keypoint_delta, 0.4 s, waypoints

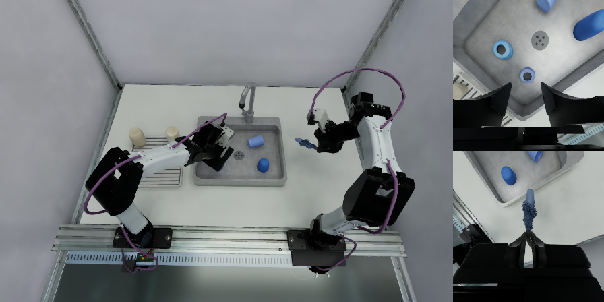R 335 748 449, -48 84 25, 48 1 88, 11. L -36 857 461, 38 81 45, 76 0 -65, 69. Camera 931, 1 86 50, 100 -1 0

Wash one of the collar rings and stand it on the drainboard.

R500500500505500510495500490 L509525507498497506505497500
